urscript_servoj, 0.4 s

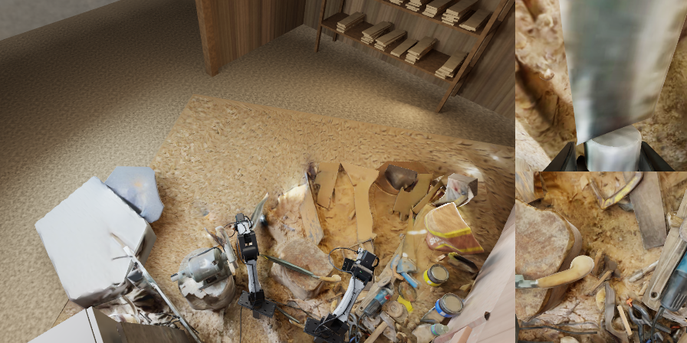R joints -13 77 97 -83 -5 -10, 275 -240 329, 47 -1 -88, -1 -100 0, 98. L joints 34 127 84 -41 10 25, 367 408 -6, 18 -9 -98, 13 -98 12, 34. Camera -429 22 1846, 57 23 -79, 37 -93 0
servoj([-0.2188, 1.3365, 1.6969, -1.4506, -0.0921, -0.1821]) # right
rq_move(0) # right
servoj([0.5971, 2.2111, 1.4635, -0.7212, 0.1821, 0.4415]) # left
rq_move(165) # left

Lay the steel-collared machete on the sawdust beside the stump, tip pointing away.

servoj([0.6110, 2.3780, 1.4381, -0.4886, 0.2205, 0.4035]) # left
rq_move(255) # left
